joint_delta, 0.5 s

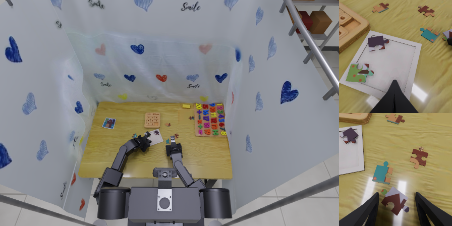R joints -10 2 34 -94 -2 -25 55, 446 -39 14, 71 11 -69, 17 -98 2, 54. L joints 18 -21 -20 82 27 -35 -44, 473 119 15, 48 -58 -66, -77 -64 0, 0. Camera -145 -12 1288, 56 0 -83, 1 -100 1

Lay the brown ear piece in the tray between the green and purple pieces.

R498501505503493495504501 L499500498498502500494500
